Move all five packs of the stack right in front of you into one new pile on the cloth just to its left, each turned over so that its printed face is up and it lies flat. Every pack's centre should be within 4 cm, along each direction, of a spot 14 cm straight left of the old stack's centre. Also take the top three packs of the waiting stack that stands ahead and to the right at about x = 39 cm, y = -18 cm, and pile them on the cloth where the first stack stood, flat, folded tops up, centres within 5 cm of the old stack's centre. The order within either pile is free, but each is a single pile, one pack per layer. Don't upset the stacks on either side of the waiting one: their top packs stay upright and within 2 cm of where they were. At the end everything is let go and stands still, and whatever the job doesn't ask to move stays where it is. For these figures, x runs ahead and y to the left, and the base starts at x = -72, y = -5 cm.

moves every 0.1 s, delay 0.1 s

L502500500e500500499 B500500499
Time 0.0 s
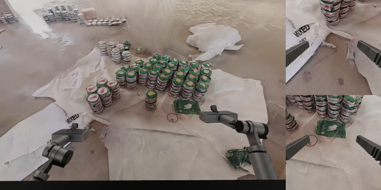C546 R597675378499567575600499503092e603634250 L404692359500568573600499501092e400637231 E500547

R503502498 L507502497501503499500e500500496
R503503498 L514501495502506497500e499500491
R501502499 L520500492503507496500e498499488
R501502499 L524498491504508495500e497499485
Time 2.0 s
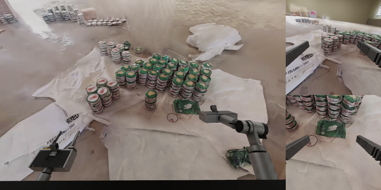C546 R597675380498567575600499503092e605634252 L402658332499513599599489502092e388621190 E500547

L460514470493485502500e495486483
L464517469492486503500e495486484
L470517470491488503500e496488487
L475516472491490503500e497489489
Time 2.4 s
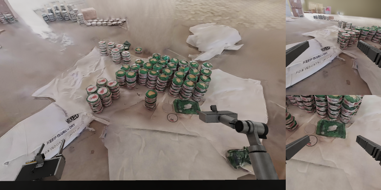C546 R597675380498567575600499503092e605634252 L387663319478523595597495524092e386616184 E500547

L482513477493493502500e497491491
L487510483495495501500e498493493
L493507489496497501500e500496496
L497503495e501498498
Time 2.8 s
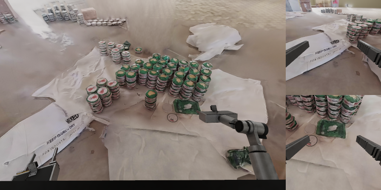C546 R597675380498567575600499503092e605634252 L381667312470530591595500532092e385613181 E500547

L499501498
L500501498
L500501498
hold
B503497496
B507494493
B511490491
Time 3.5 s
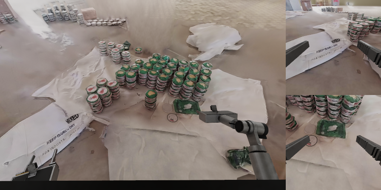C546 R598675380498567575600499503092e605634253 L381668312470531590595500531092e385613182 E500547

B513488490
B514487489
B514487489
B514488489
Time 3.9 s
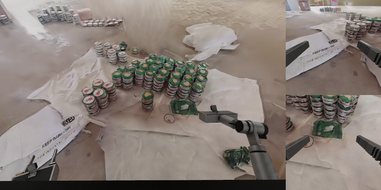C547 R599677377500567575600499502092e604636249 L381670312472531591595500530092e383615181 E500547

B514488489
B513488489
B513487489
B513487489
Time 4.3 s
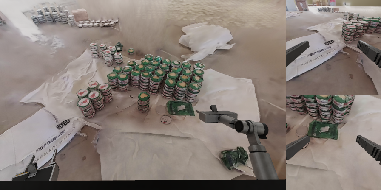C547 R600674376500567575600499501092e605634248 L382667311472531591595500530092e384612180 E500547

B514487489
B514487488
B514488488
B514488489
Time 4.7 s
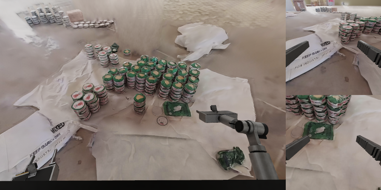C546 R598676381500567575600499502092e602635253 L380669316472531591595500530092e381614185 E500547

B514488489
B513488489
B513487489
B513487489
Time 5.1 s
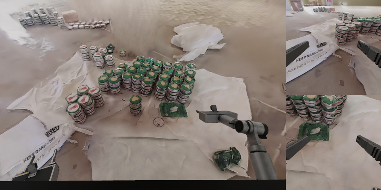C546 R600670381499567575600499502092e606629253 L383663315471531591595500530092e385608184 E500547

B514487489
B514487489
B514488489
B514488489
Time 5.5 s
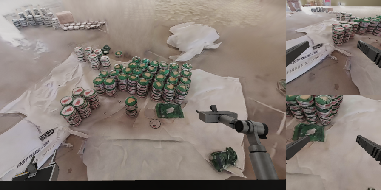C546 R598672379500567575600499500092e602632251 L380665317473531591596500529092e380610186 E500547

B514488488
B514488488
B514487489
B514487489
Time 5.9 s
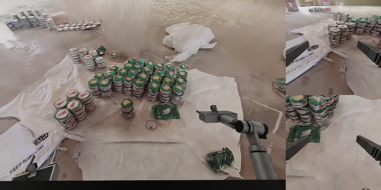C546 R600676382499567575600499502092e606635254 L383669316471531591595500530092e385614185 E500547

B514487489
B514487489
B513488489
B513488489
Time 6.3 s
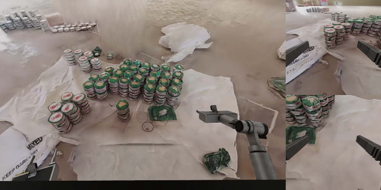C547 R596677377500567575600499501092e600637249 L378671314472531591596500529092e378615183 E500547

B513488489
B514488489
B514487489
B514487489
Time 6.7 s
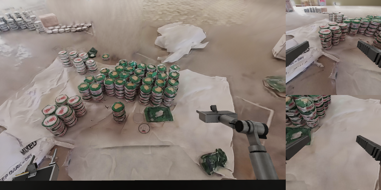C547 R600676379499567575600499502092e605635251 L382669313471531591595500531092e385614182 E500547

B514487489
B514488488
B514488488
B514488489
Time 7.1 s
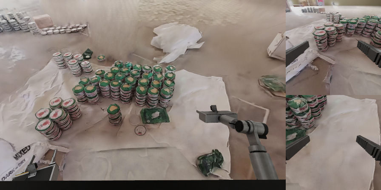C546 R597673384499567575600499503092e603632256 L380666316471531591595500531092e383611185 E500547

B514488489
B514487489
B514487489
B513487489
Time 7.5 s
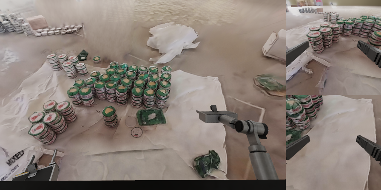C546 R596673384499567575600499502092e601632256 L378666318471531591595500530092e381611187 E500547

B514488489
B514488489
B514488489
B514488489
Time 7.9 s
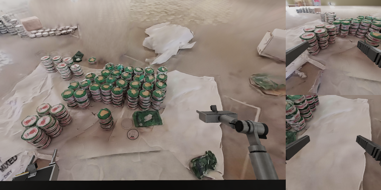C546 R597675382498567575600499503092e604635254 L380669313470531590595500532092e384613182 E500547

B514487488
B514488489
B514487489
B514488489
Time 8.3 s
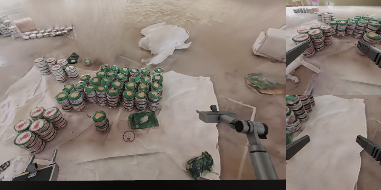C546 R598675382498567575600499503092e605635254 L381668313470531590595500532092e385613182 E500547

B513487489
B513488489
B513488489
B514488488
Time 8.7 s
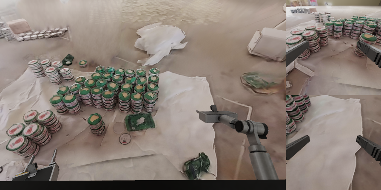C546 R599674381500567575600499501092e604634253 L382667317472531591595500530092e383612185 E500547

B514488489
B514487489
B514487489
B514487489
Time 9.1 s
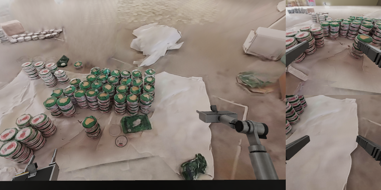C547 R600674381499567575600499503092e606634254 L383667314471531590595500531092e386612183 E500547

B514488489
B514488489
B514488489
B514488489
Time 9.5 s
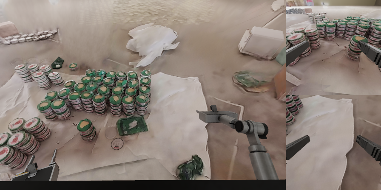C546 R598677379499567575600499502092e603636251 L380670313471531591595500530092e382615182 E500547

B514488488
B514488488
B514487489
B514487489
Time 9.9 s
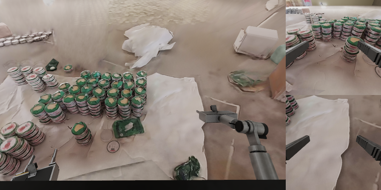C547 R594671381500567575600499501092e598630253 L376664316472531591596500530092e377609185 E500547

B514487489
B514488489
B514488489
B514488489
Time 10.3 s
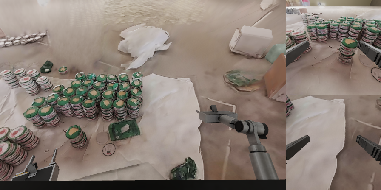C547 R593675382499567575600499502092e599635254 L376669316471531591595500531092e378613185 E500547

B514488489
B514488489
B514488489
B514488489
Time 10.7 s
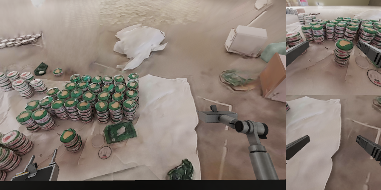C546 R597674380500567575600499501092e601634252 L379667316472531591595500530092e380612185 E500547

B514488489
B514487489
B514487488
B514487489
